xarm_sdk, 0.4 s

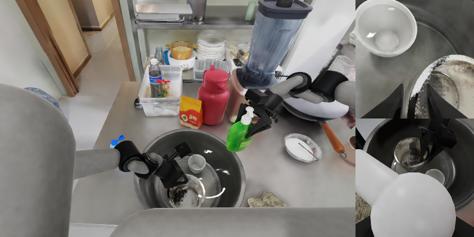R 408 -143 239, -40 62 -67, 85 52 -2, 46. L 345 32 52, 5 -65 -76, -86 -41 30, 27. Base. Camera 67 56 645, 69 -1 -72, -1 -100 0
right.set_servo_cartesian([408.2, -142.6, 239.0, -178.0, -47.7, 120.0])
right.set_gripper_position(435)
left.set_servo_cartesian([345.2, 32.0, 52.0, 158.4, -35.5, -51.7])
left.set_gripper_position(255)
base.move(0.0, 0.0, 0.0)

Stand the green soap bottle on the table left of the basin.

right.set_servo_cartesian([407.5, -139.6, 240.1, -178.4, -47.9, 120.4])
right.set_gripper_position(12)
left.set_servo_cartesian([347.4, 32.3, 52.7, 158.8, -35.7, -51.9])
left.set_gripper_position(284)
base.move(0.0, 0.1, 0.0)
